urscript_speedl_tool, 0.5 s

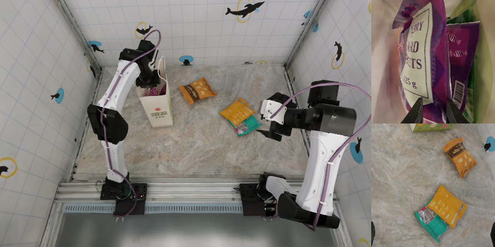R 240 595 354, -52 69 49, 26 -42 87, 96. L -174 729 609, 7 95 29, 100 -9 3, 18. Camera 943, -3 87 49, 100 3 0

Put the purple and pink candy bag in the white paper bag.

speedl(in_tool([0.000, 0.000, 0.000, 0.00, 0.00, 0.00]), a=5) # right
rq_move(0) # right
speedl(in_tool([0.003, 0.001, -0.001, -0.01, 0.01, -0.01]), a=5) # left
rq_move(242) # left
